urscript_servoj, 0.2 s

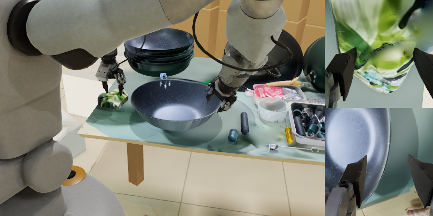R joints 77 32 -140 105 147 -20 -1, 489 -269 134, 39 43 -81, -9 -86 -50, 43. L joints 130 67 -62 -88 -1 -14 38, 515 189 27, 12 3 -99, -28 96 0, 58. Camera -386 -689 674, 71 50 -50, 58 -81 1
servoj([1.3472, 0.5618, -2.4456, 1.8319, 2.5726, -0.3442, -0.0185]) # right
rq_move(136) # right
servoj([2.2612, 1.1671, -1.0741, -1.5346, -0.0112, -0.2511, 0.6556]) # left
rq_move(95) # left

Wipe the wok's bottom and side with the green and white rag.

rq_move(133) # right
servoj([2.2637, 1.1657, -1.0731, -1.5396, -0.0081, -0.2429, 0.6534]) # left
rq_move(122) # left
